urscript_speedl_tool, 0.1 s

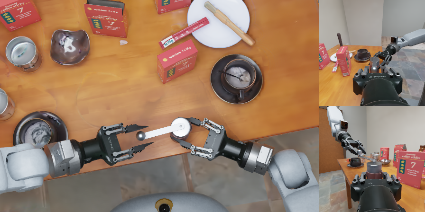R 47 1188 201, -92 11 38, 38 0 92, 52. L -30 1124 174, 87 39 30, 32 0 -95, 40. Camera 1273, 0 98 21, 100 0 0

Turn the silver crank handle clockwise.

speedl(in_tool([0.000, 0.000, 0.000, 0.00, 0.00, 0.00]), a=5) # right
rq_move(227) # right
speedl(in_tool([-0.010, -0.013, -0.022, 0.04, 0.32, -0.02]), a=5) # left
rq_move(155) # left
